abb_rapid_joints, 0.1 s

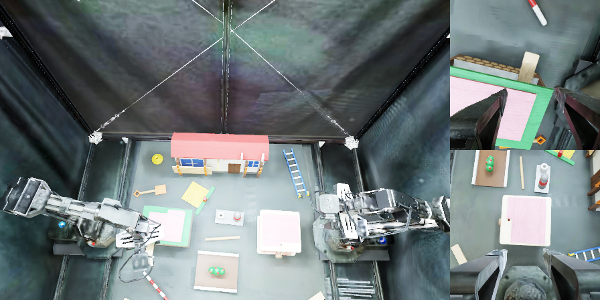R joints 0 -50 20 0 92 0, -4 -302 343, 1 46 -89, 100 1 1, 38. L joints -9 -26 39 -10 76 68, -62 263 152, -17 4 -98, -23 97 8, 55. Camera -216 4 1238, 43 -1 -90, 2 -100 2
T_ROB_R: MoveAbsJ [-0.4,-50.3,19.8,0.3,92.1,0.1], vmax, fine, tool0;
T_ROB_R: g_MoveTo 37.6;
T_ROB_L: MoveAbsJ [-9.4,-25.5,38.9,-10.2,76.2,68.5], vmax, fine, tool0;
T_ROB_L: g_MoveTo 55.1;

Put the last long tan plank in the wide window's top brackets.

T_ROB_R: g_MoveTo 38.0;
T_ROB_L: MoveAbsJ [-29.2,-20.5,42.1,5.4,71.5,53.0], vmax, fine, tool0;
T_ROB_L: g_MoveTo 55.9;
